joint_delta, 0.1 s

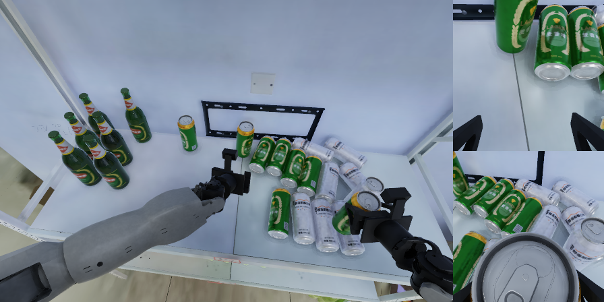R joints 18 -68 20 135 -65 -15 -38, 442 -243 225, 85 18 -50, 21 -98 1, 67. L joints 20 44 -55 -109 74 17 -43, 561 94 110, 76 -23 -61, -16 -97 17, 80. Torso joints -37. Base. Head 8 52. Camera 149 68 767, 61 9 -79, 15 -99 0

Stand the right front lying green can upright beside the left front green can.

R500500500500500500500459 L500467502499561554455501 B500500500
